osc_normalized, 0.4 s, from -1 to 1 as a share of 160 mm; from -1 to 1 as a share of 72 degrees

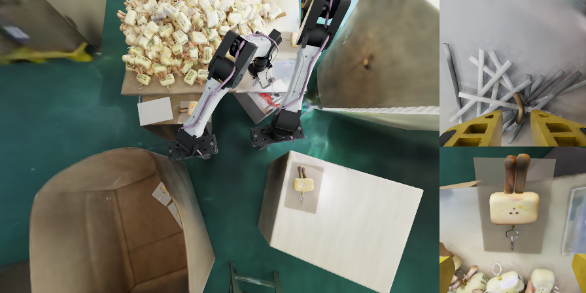R 477 -401 133, 5 -1 -100, -97 24 -5, 94. L 330 -182 19, 5 -5 -100, -31 95 -6, 22. Camera -115 23 866, 14 5 -99, -16 -98 -8

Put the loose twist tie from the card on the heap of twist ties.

[0.000, 0.000, 0.000, 0.000, 0.000, 0.000, -1.00, -0.032, 0.028, 0.248, 0.005, 0.006, 0.000, 0.51]
